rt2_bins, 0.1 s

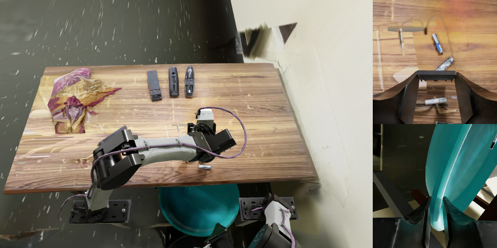R -55 -134 -109, 56 34 -76, 69 31 65, 16. L 267 -59 84, 81 4 -58, 3 -100 -2, 51. Camera -124 14 876, 49 -3 -87, -2 -100 2

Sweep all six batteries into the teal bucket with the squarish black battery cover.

0 128 128 128 128 128 128 254 128 128 128 128 128 128 224
